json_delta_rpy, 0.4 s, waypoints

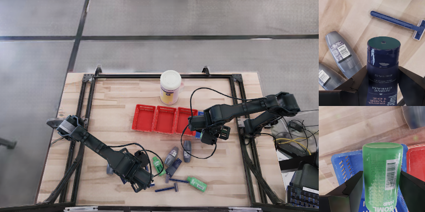R -21 -218 108, 1 0 -100, 32 95 0, 38. L -214 135 124, 0 0 -100, -83 -56 0, 29. Camera -302 3 1050, 41 1 -91, 0 -100 -1

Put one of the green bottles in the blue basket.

{"right": {"position": {"x": 38.7, "y": -28.5, "z": -10.0}, "rotation": {"roll": -0.6, "pitch": 0.1, "yaw": 8.4}, "grip": 0.29}, "left": {"position": {"x": -0.1, "y": 0.2, "z": -0.2}, "rotation": {"roll": 0.1, "pitch": 0.1, "yaw": 0.0}, "grip": 0.22}}
